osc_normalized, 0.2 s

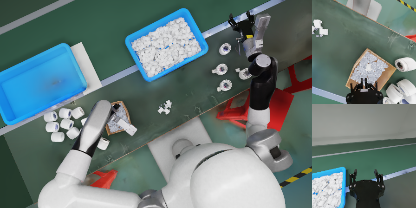R 512 -461 253, 93 -27 -26, -28 -96 0, 69. L 396 261 52, 1 1 -100, -45 89 0, 7. Camera 288 68 1132, 4 -2 -100, -45 -90 0

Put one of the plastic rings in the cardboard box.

[0.000, 0.000, 0.000, 0.000, 0.000, 0.000, -1.00, -0.001, 0.001, -0.025, -0.005, -0.001, 0.002, 1.00]
